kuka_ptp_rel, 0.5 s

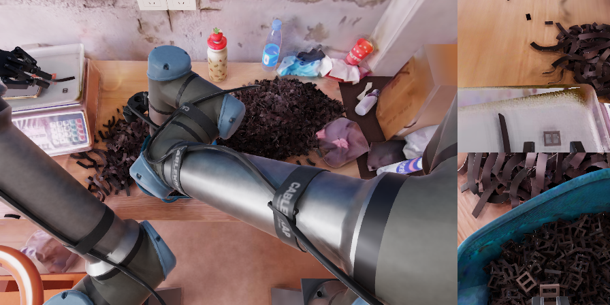R joints -34 -107 -108 -51 105 -3, 367 168 110, -16 22 -96, 85 -47 -25, 11. L joints -42 -128 -69 -106 59 142, 599 532 152, 5 -71 -71, -100 -8 1, 27. Camera 75 1 750, 44 -1 -90, 0 -100 1

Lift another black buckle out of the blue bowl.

R: PTP_REL {A1 -3.86, A2 -1.64, A3 3.64, A4 22.61, A5 8.39, A6 -21.13}
R: GRIP(0.0)
L: GRIP(26.5)
